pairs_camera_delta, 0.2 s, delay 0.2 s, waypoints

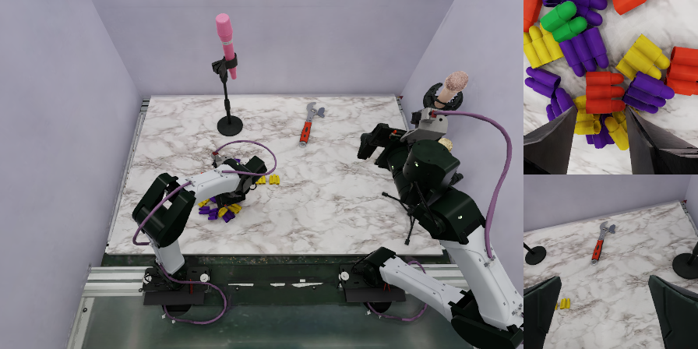R 289 -86 683, 3 -77 63, 98 14 13, 87. L -128 91 995, -41 12 90, 86 -27 43, 46. Camera 947, 0 -51 -86

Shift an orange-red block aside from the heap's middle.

R: position x=+0 y=+0 z=+0 rotation rx=+0.0 ry=+0.0 rz=+0.0 | L: position x=+1 y=+1 z=+4 rotation rx=+0.0 ry=+0.6 rz=+0.3 grip=-1
